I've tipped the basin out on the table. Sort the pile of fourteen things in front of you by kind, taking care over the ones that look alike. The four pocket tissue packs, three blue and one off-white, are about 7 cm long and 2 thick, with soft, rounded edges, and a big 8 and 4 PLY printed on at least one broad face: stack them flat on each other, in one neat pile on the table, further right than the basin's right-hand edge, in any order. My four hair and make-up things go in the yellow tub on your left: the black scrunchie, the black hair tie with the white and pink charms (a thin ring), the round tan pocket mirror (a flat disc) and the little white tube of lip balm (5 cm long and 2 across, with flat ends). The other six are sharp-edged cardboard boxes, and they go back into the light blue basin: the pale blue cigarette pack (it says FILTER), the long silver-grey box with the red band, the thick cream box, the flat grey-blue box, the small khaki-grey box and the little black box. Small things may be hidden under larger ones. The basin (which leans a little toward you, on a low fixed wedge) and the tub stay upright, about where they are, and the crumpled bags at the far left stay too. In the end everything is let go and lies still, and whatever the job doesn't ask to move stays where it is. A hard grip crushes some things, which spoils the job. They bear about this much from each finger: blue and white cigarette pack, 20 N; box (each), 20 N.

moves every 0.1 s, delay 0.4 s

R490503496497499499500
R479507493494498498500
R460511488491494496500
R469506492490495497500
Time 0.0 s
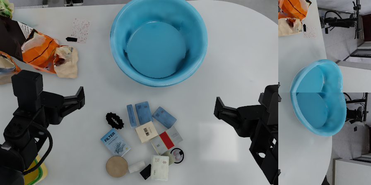C573 R565658299490559580599503510107e573651184 L453655306516555582598502480107e430652192

R464509490483494495500e542500566
R460514486473493490486e591475600
R441519476463489487486e628427652
R435530463451487481475e616394691
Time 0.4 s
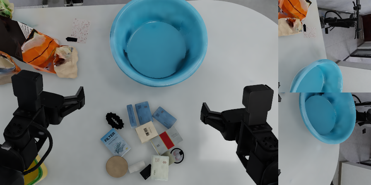C573 R554662295489567574599501515107e573652189 L453655306516555582598502480107e430652192

R448555447437489471483e576374707
R478583441430494457487e529376689
R500598447431498446494e487388663
R522597463443502444500e471404628
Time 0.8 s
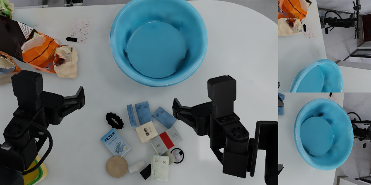C573 R530657298473566570595506530093e586649207 L453655306516555582598502480107e430652192

R533585481458504448500e462423595
R536556500476505460500e471446559
R526525511493504478500e485471528
R508505508500501495500
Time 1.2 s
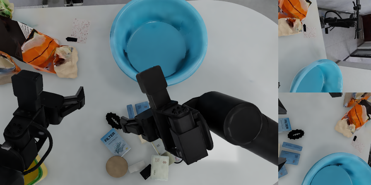C573 R499664283462588528585520549077e596633246 L453655306516555582598502480107e430652192

hold
hold
hold
hold
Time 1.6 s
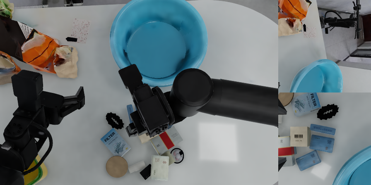C573 R507681280500600500591500542077e588617267 L453655306516555582598502480107e430652192

R501512499
R501523498
R502543494e495506499
R501556493e491510498
R503554495
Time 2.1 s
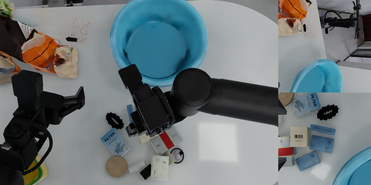C573 R507682281499600500590501543077e588617267 L453655306516555582598502480107e430652192

R501547495
R500534496499499499495
R500524496499500499495
R499511497500500500492
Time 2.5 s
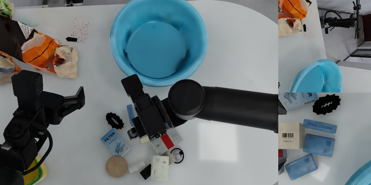C573 R508699280499600501590501543077e586620266 L453655306516555582598502480107e430652192

R499504497500500500492
R499500498500500500492
R499500498500500500492
R499500498500500500492
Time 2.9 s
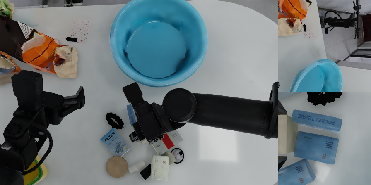C573 R508711279500600500590500543072e583624265 L453655306516555582598502480107e430652192

R499500498499500500492
R499500499499500500493
R499500500500500500495
R499500500500500500495
